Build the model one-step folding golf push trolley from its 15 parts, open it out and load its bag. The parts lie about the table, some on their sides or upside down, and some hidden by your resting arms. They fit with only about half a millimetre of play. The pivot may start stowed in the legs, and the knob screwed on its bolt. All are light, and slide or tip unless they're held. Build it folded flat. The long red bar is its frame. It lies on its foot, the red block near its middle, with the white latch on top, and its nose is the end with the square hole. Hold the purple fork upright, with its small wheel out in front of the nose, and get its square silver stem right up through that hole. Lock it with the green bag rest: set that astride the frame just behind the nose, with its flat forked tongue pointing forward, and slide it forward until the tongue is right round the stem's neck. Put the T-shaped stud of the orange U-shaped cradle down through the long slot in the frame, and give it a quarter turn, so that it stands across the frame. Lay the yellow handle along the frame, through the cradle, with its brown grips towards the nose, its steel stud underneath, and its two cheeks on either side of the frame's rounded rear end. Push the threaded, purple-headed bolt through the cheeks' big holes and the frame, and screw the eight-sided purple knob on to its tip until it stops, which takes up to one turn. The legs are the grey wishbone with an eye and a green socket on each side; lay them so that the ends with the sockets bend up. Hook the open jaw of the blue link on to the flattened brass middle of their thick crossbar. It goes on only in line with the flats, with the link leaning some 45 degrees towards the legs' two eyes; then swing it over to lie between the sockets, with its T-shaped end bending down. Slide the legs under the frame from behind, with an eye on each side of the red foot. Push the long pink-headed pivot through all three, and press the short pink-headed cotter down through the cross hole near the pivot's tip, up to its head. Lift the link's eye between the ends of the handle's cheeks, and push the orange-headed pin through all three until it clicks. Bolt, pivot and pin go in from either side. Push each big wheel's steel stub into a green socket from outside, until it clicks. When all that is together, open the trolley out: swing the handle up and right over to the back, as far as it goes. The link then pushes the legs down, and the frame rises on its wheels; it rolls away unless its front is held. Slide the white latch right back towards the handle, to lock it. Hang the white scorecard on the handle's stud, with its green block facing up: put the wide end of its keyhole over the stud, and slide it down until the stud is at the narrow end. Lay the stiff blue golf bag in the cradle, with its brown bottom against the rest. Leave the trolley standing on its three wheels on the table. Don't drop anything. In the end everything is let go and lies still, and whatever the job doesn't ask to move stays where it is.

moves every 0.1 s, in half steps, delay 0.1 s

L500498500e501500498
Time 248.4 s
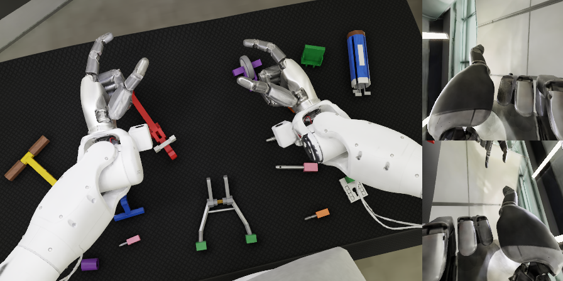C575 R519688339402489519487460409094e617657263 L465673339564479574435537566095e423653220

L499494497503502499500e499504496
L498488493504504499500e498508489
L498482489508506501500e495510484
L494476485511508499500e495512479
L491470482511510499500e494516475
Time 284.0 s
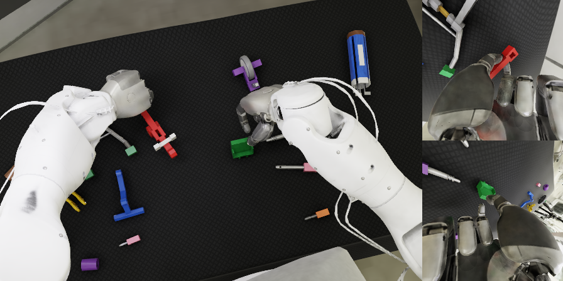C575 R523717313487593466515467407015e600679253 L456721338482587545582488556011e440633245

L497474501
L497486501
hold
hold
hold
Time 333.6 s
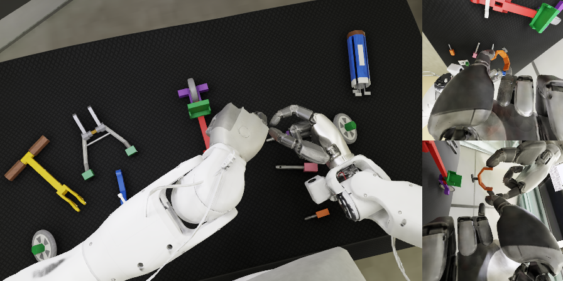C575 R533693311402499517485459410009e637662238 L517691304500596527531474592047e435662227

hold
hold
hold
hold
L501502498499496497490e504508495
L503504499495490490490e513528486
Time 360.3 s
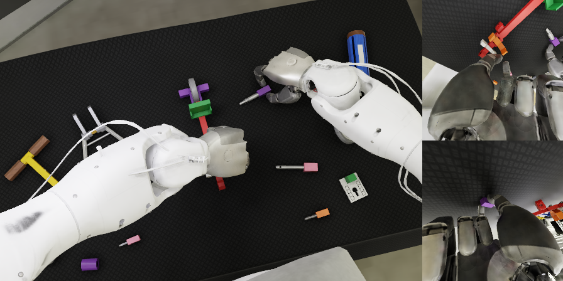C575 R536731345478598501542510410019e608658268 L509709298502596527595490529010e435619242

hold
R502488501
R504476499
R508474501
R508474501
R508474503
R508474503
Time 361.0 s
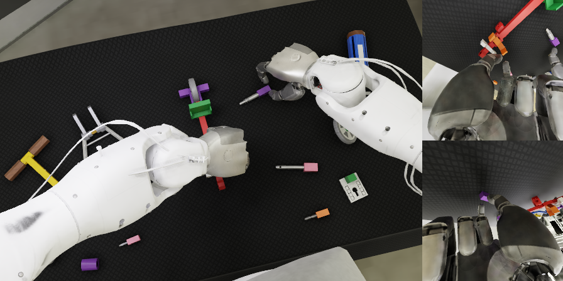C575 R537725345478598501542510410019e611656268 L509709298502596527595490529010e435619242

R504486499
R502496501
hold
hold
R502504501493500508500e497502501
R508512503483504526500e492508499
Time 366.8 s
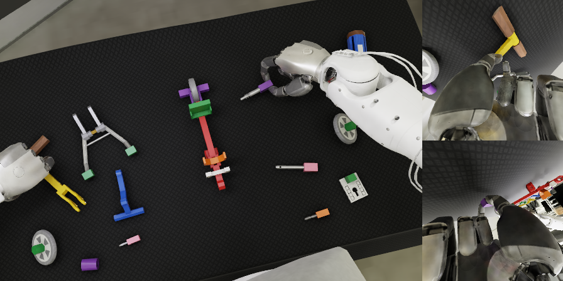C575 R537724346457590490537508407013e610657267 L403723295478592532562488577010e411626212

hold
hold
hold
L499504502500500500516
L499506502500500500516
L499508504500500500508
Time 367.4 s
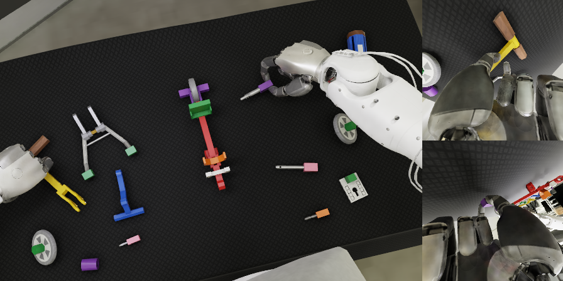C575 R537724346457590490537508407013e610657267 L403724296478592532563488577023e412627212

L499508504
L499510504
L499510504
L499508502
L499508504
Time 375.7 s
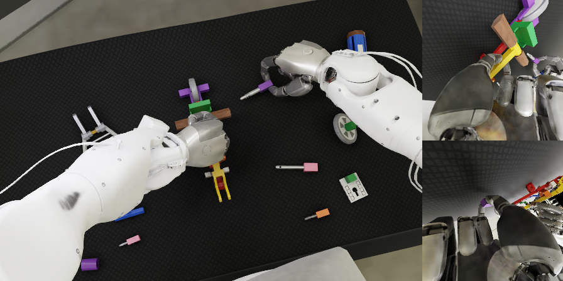C575 R537724346457590490537508407012e610657267 L500715312502584554596483523011e449610249

hold
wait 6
L500502500
L500506500
L500508500
L500508500
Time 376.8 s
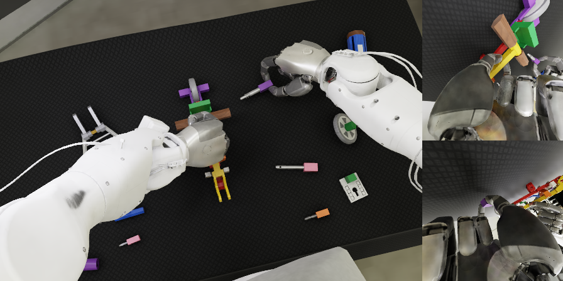C575 R537724346457590490537508407012e610657267 L500716312502584554596483524011e451610250

L503506499e513498505
L503506499e515498505
L500506500
L500508500
L500508500
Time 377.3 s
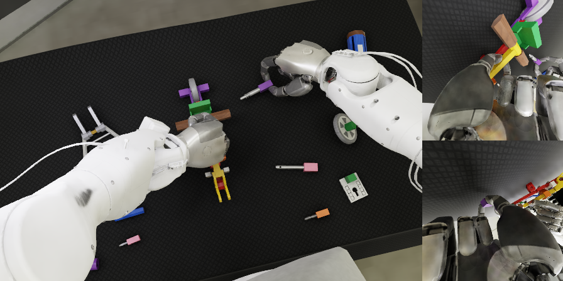C575 R537724346457590490537508407012e610657267 L500718312502584554596483524011e452611251

L500506500
hold
hold
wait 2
R513500494e513500494
R540500476497502503490e544500477
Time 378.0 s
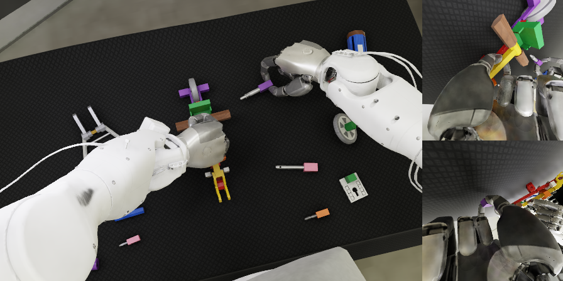C575 R537723345457590490537508407012e613656265 L500719312502584554596483523011e452611251

R574496458494506504490e576496458
R593486445495506502490e592486443
R594478442497506501490e591478438
R579476449e574474445
R550484466e544480464
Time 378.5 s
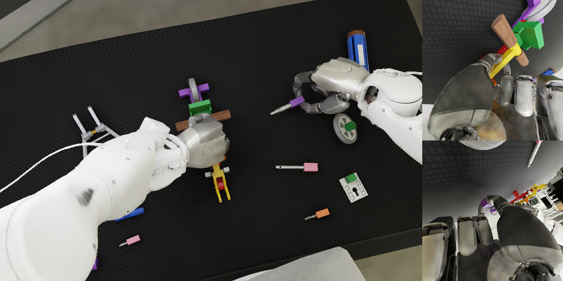C575 R558719332454588489533506406012e630654255 L500719312502584554596483523011e452612251

R520494486e515492486
R505500498
hold
hold
hold
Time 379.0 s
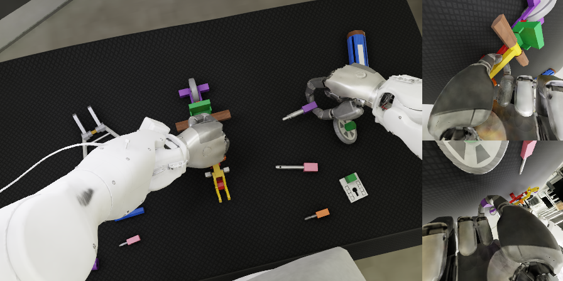C575 R560718330454588489533506406012e634653251 L500719312502584554596483523011e452612251

hold
R491506490499500497490e501504498
R469522468e499514489
R443538438499502497490e501528479
R424540413498506499490e500538468
R419532398499510502490e502542458
R423518393501514504490e504540453
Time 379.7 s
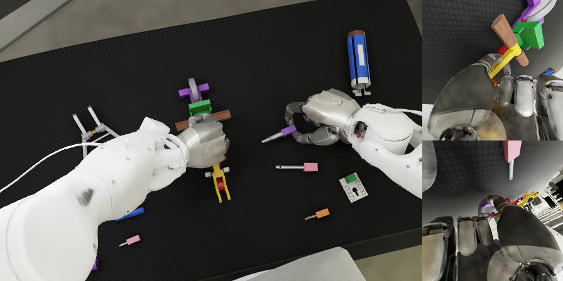C575 R545726312455589491529505404012e634659245 L500719312502584554596483523011e452612251

R433500399500516506490e504536451
R449488415497516508490e504530453
R465484435498514506490e503522461
R481488462499510504490e502512475
R494496485e501504492
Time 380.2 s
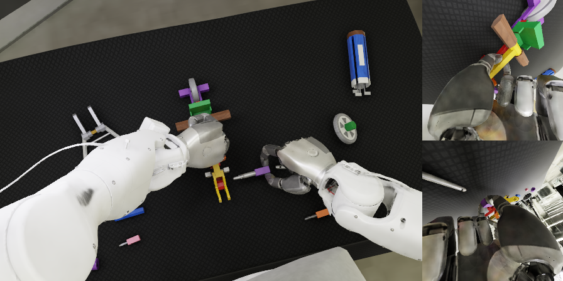C575 R532723293449586497515506401012e635666235 L500719312502584554596483523011e452612251

hold
hold
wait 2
R498500499
R494500498 L500500500498500499492
R492500497
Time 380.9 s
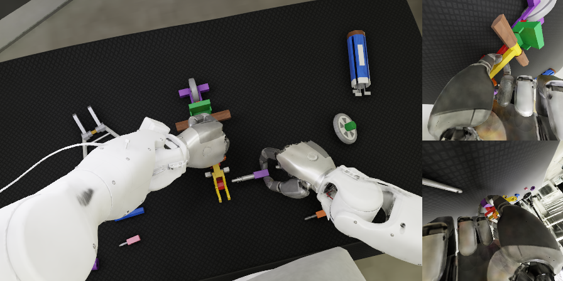C575 R532723292449586497515506401012e635667234 L500719312502584553596483523011e452612251

R492500499
R492500499501498498490
R494502498
R494502498 L500500500498500499492
Re494510492
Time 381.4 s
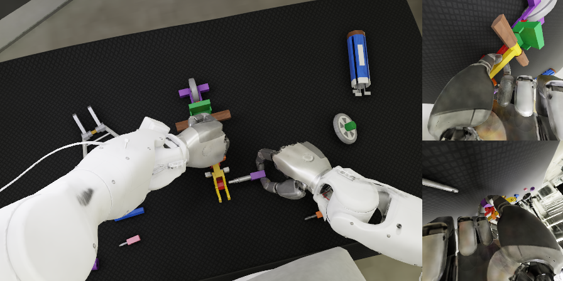C575 R530723292449586497516506401012e634668234 L500719312502585553596483524011e452612251

Re496508492
hold
hold
hold
hold
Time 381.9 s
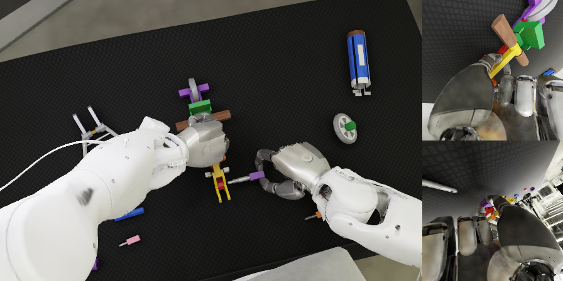C575 R530723292450586497516506401012e634669233 L500719312502585553596483524011e452612251

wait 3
R498500499
R496498499
R494498498508500501490
R492500497516498503490
R492500497515500505490
R492500497516500503490
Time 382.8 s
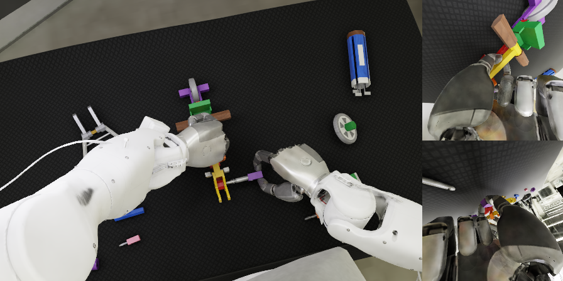C575 R528723291448585504516515402012e633670232 L500719312502585553596483524011e452612251

R492500497516500503490e495516479
R492500497515500505490e493516477
R495502496509500503490
R497500497509500503490
R494500498511500504490
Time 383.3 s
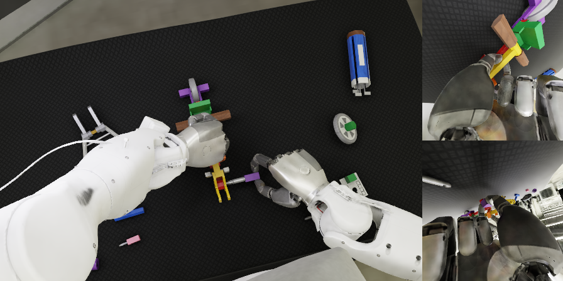C575 R527723291445582515515527405012e632672229 L500719312502585553596483524011e452612251

R494502498510500501490
R496500499498500499490
R498500499488500498490
R497498501489500496490
R497498501489500496490
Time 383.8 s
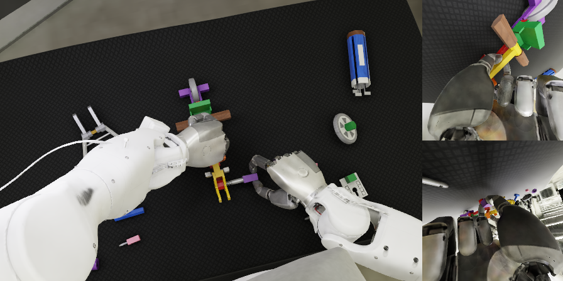C575 R526724290446583512516525404012e632673229 L500719312502585553596483524011e452612251

R497498501488500498490
R498498499488500498490e493510496
R498498499489500496490e492512493
R496500499486500497490
R496500501486500497490
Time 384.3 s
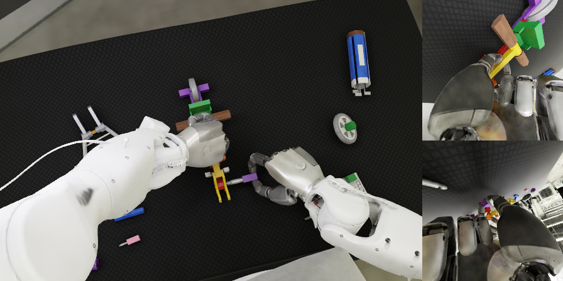C575 R526723290448586502516512402012e630674229 L500719312502585553596483524011e452612251

R496498501489500496490
R494498500489500496490
R494498500488500498490
R492498499488500498490e485516495
R492498499490500499490e484518492
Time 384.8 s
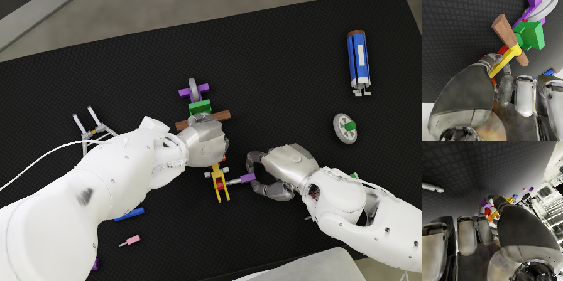C575 R524723290451587492517500401012e628675231 L500719313502585553596483524011e452612251

R494500498492500499490
hold
hold
hold
hold
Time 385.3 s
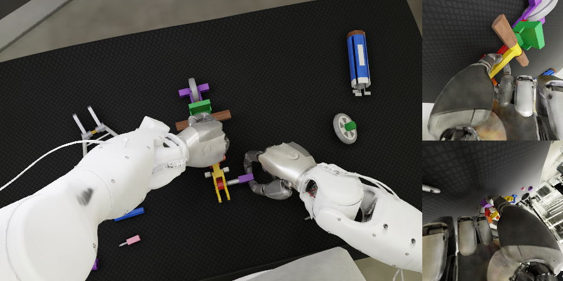C575 R524723290452587489517497401012e627677229 L500719312502585553596483524011e452612251

R496500499514502503490
R492500497527502507490
R492500497529500508490
R494500498527500507490
R499500497516500503490
R497500497516500503490
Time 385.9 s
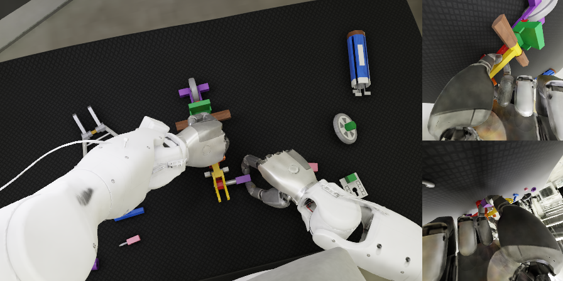C575 R522723289447584509515520403012e627678226 L500719312503585553596483524011e452612251

R494500498523500506490e498506482
R496500499518500504490
R498500499500500500490
R498500499488500498490
R498500499484500497490
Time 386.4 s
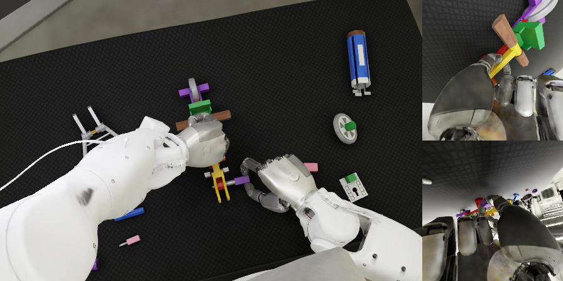C575 R521723289445582514515527405012e627678225 L500719312503585553596483524011e452612251

R498500499485500495490
R497498501487500495490
R497498501486500497490
R498500499486500497490
R496500499487500495490
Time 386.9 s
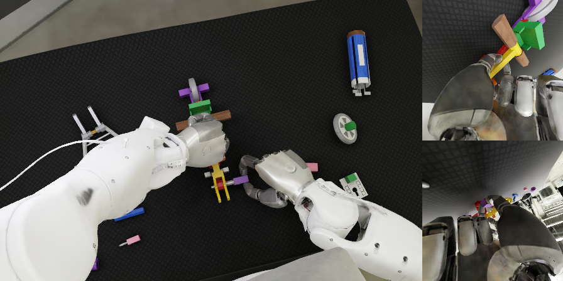C575 R521723289448585503516512402012e626679227 L500719312503585553596483524011e452612251

R496500501485500495490
R496498501484500497490
R494498500486500497490e481516493
R494500500487500495490e478520490
R496500499492500497490
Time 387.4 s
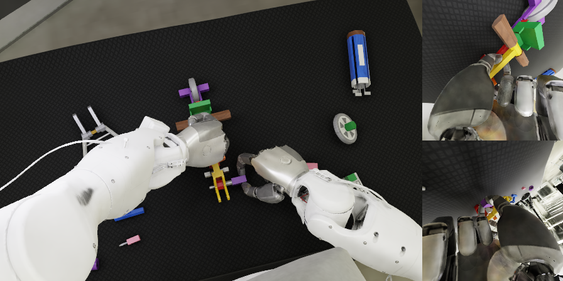C575 R519723289452587490516498401012e623681228 L500719313502585553596483524011e452612251

hold
hold
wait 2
R496500499
R494500498
R494500500
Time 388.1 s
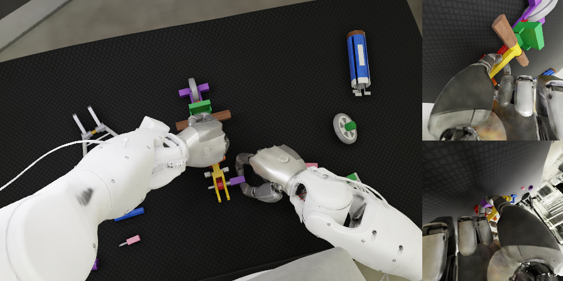C575 R519723289452587490516497401012e621682227 L500719312502585553596483524011e452612251

R494500500
R494500498e484514484
R496500499e484516480
R494500498
R494500500
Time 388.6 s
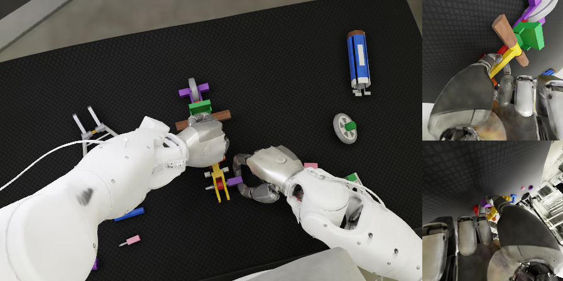C575 R517723288452587490516497401012e618685225 L500719312502585553596483524011e452612251

R494500498
R494500498
R494500500e482514483
R496500501e481514481
hold
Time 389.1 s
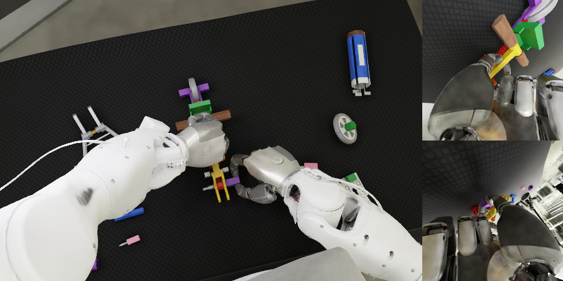C575 R516723288452587490516497401012e616686223 L500719312502585553596483524011e452612251

hold
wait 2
L500500500500500500514
L500500500500500500512
L500500500500500500508
hold
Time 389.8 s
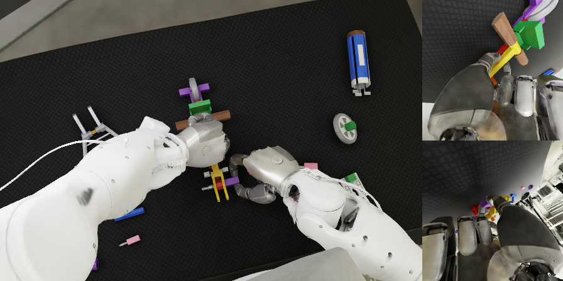C575 R516723288452587490516497401012e615687223 L500719312503585553596482523018e452611251

hold
hold
L500490494
L500480487
L498476489
L496476488
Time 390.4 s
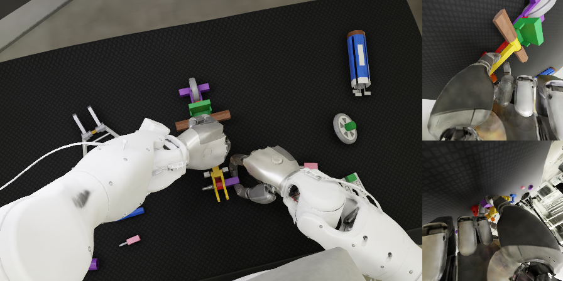C575 R516723288452587490516497401012e615687223 L500715310503585552596483524018e451608250

L498476489
L498476489
L498486493
L498496499e508492501
Le509496503
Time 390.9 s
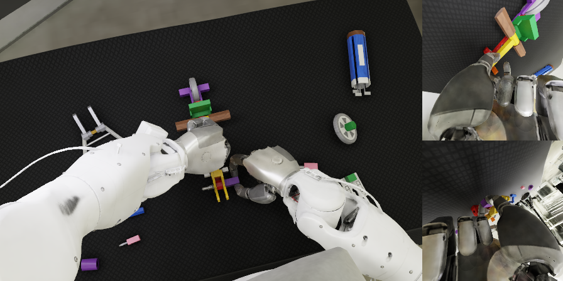C575 R516723288452587490516497401012e615687223 L499711308502585553596483524018e450604248

hold
hold
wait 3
L492498497500498500500e491500497
L477494488497490501500e464496481
L457486472497480503500e435494463
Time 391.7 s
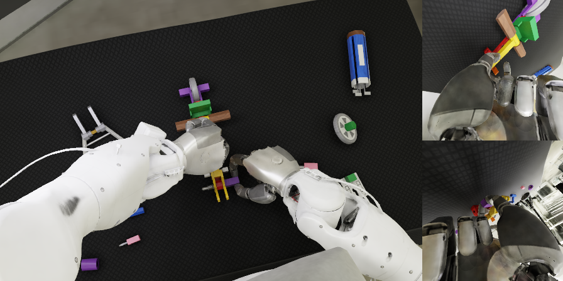C575 R516723288452587490516497401012e615687223 L498711306500585552595483527018e446603245

L445472462494474504500e413492445
L445460456494472504500e403496426
L451450451497472503500e403502414
L459444452497474501500e415508409
L466446457499478502500e430512415
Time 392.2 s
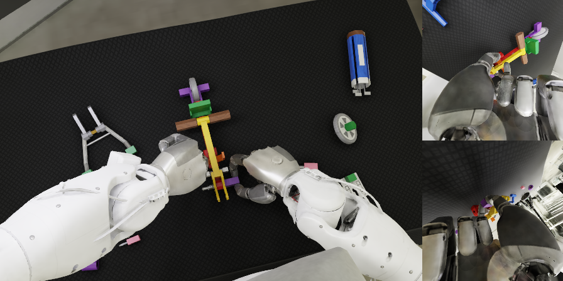C575 R516723288452587490516497401012e615687223 L485700294485588546586488550018e426603229

L474454466499484502500e450512430
L484470480500490500500e471508456
L494490494e489504483
hold
hold
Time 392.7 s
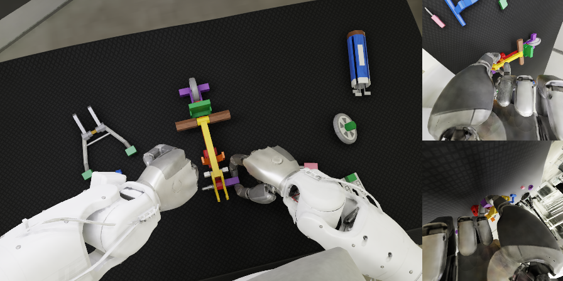C575 R516723288452587490516497401012e615687223 L482693289482587545582488557018e416606216

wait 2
L491508495500494500500e494508494
L469532481498480495500e481532476
L442562461494462492500e466558452
L415584433492448493500e460576427
L395596405490438499500e462576402
